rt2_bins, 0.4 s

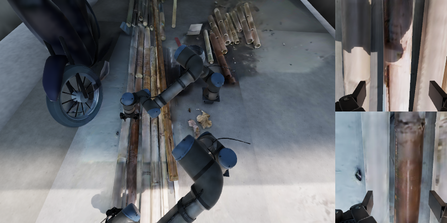R 698 72 197, 17 3 -99, -97 -15 -17, 76. L 591 730 193, -1 0 -100, -98 -18 1, 83. Camera 355 541 1191, 4 -50 -86, -100 -9 0

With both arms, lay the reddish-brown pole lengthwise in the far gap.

1 128 128 128 128 128 128 31 128 128 128 128 128 128 12
